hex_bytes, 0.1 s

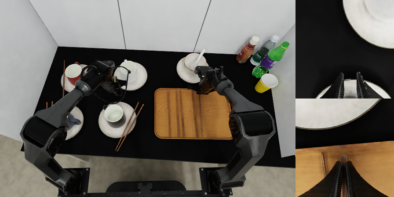R 259 798 428, 2 97 23, 100 0 -6, 5. L -162 732 403, 1 98 20, 100 -3 10, 16. Camera 832, 0 90 44, 100 0 0

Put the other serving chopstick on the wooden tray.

8078067F580580280BFFF80C74F80A8187E97FBD6C
